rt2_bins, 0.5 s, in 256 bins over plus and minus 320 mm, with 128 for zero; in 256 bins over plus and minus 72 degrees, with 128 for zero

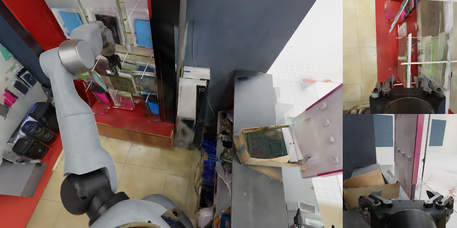R 423 -345 183, 94 24 -23, 25 -97 1, 102. L 439 763 90, 15 9 -98, 85 49 18, 50. Camera 96 19 858, 38 34 -86, 67 -74 0

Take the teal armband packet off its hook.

0 128 128 128 128 128 128 0 104 149 120 162 151 124 130
